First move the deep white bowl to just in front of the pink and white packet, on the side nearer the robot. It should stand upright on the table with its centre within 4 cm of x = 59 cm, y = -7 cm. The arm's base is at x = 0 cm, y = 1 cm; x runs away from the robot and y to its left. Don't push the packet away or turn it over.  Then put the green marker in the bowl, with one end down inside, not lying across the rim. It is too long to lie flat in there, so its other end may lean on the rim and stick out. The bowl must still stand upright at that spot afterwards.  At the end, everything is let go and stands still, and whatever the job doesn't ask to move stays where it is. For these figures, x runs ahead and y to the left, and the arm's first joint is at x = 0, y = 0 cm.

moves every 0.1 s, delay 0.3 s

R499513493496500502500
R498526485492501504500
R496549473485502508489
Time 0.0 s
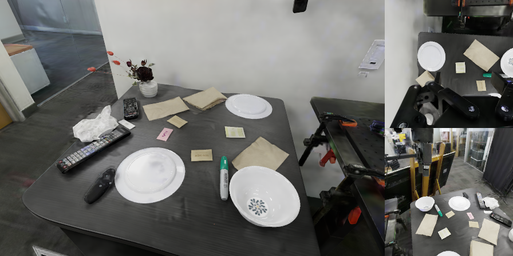C539 R553514364522595520486524404087e651414327

R495565464480502510489
R495575460477502511483
R495579458476502512492
R494579459476502512486
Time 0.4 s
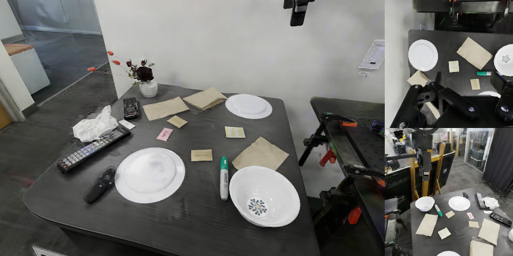C539 R552523359518598512484515402081e650414328

R494579460476502512492
R494580462477502511487
R493581465479502511493
R493577473484501509491
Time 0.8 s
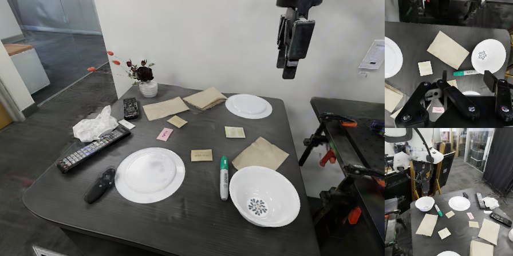C539 R551549343504598483481484403061e640415331

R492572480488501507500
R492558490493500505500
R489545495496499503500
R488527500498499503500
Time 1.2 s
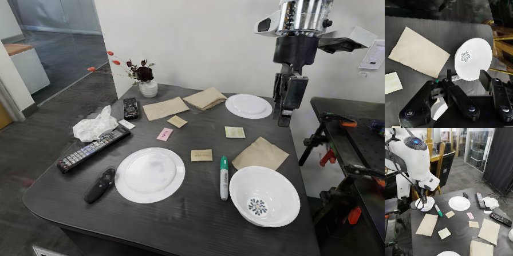C539 R551568333495593463481463409052e625417334

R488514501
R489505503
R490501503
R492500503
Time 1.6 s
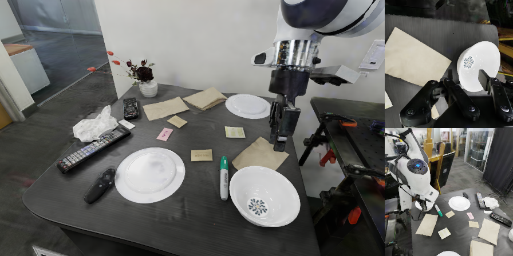C539 R551582330494591458482458411050e610423334

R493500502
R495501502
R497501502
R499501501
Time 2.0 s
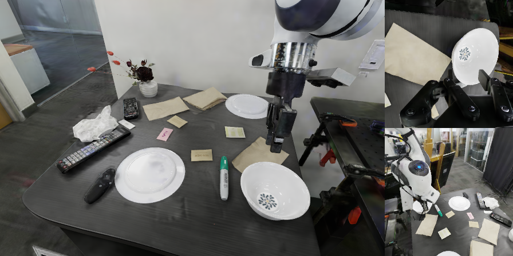C539 R550582331493591458482458411050e609424335

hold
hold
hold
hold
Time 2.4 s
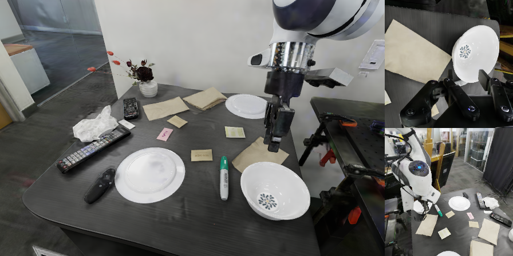C539 R549582331491590458483457411050e608424335

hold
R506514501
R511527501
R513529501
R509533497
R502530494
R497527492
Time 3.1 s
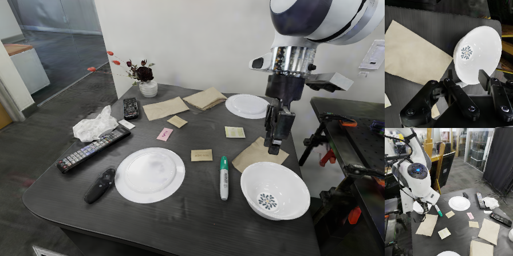C539 R550585331491590458482457411050e606425335

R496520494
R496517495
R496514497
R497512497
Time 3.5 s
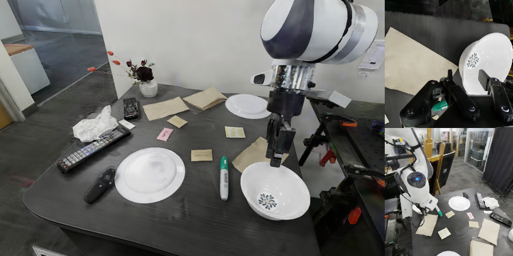C539 R552594329492590458482457411050e598431336

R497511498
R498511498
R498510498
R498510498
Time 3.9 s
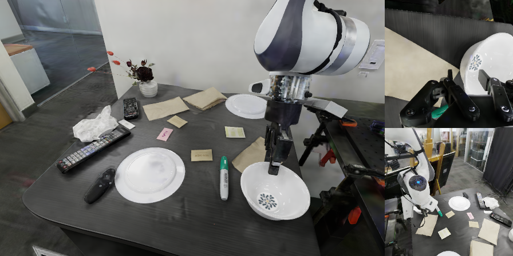C539 R551598327492590458482457411050e594434337

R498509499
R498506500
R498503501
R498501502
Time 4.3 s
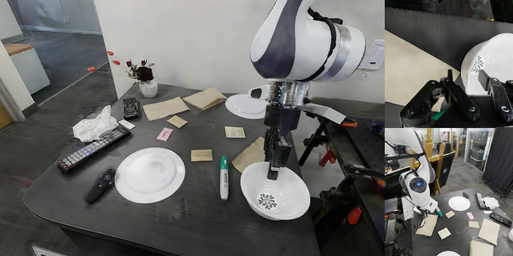C539 R551600326492590458482457411050e592435337

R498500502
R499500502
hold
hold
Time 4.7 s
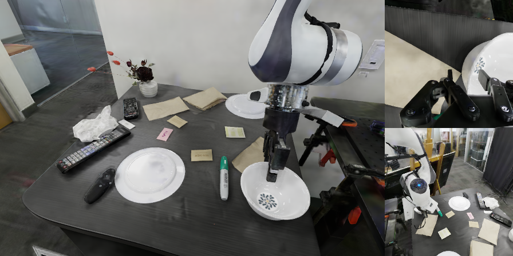C539 R551602326492590458482457411050e591437337

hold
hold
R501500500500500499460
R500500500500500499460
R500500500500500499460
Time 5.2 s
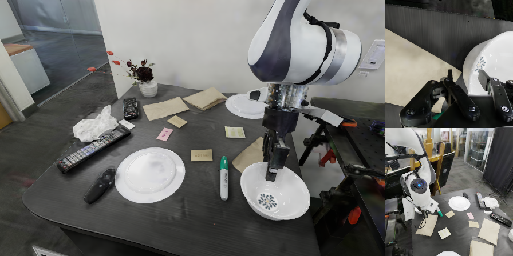C539 R551602326491590458483457411050e591437337

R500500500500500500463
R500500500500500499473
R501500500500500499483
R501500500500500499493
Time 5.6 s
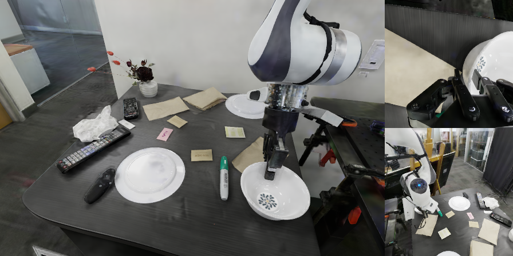C539 R551602326491590458483457411022e591437337

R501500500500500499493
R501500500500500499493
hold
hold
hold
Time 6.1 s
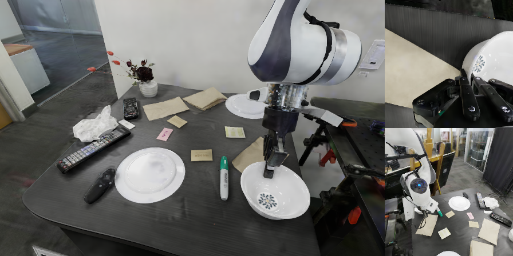C539 R550602326491590458483457411007e591437337

hold
hold
hold
hold
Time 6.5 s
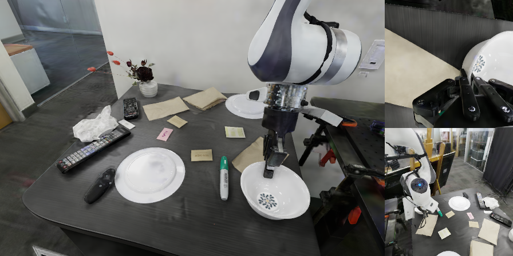C539 R550602326492590458482457411007e591436337

hold
R500486502
R499471504
R487457522
R475445537
R464448552498501503493
R456458560497502503494
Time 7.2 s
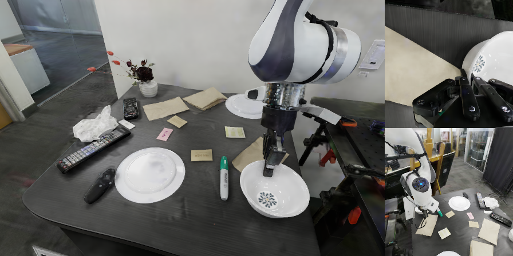C539 R550600329495591460482460410007e593435338

R452472565496501503493
R451484567496501502493
R449492568496500501494
R447498568496500500494
